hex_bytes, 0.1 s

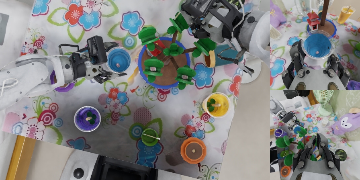R 118 561 209, -68 58 45, 53 -2 85, 2. L -31 763 135, 90 36 24, 26 -1 -97, 74. Camera 849, 2 100 6, 100 -2 0

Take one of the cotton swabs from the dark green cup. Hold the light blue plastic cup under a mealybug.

800800800800800800FFF7C78387D584D7F87ED71C
